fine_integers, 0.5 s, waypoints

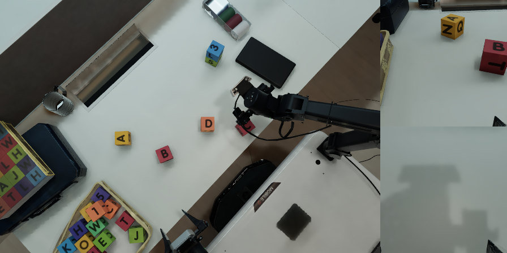R 352 -173 110, 48 -2 -87, -1 -100 1, 75. L 241 288 111, 96 -8 -25, -8 -100 -2, 88. Camera 321 131 1059, 11 -11 -99, -71 -70 0
35172,-17311,10990,30273,-107,7821,7473,24077,28840,11109,24527,-1177,18983,8780

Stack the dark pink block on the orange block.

24817,-12562,9334,29714,-2536,7926,7598,24079,28846,11121,24527,-1177,18989,8780
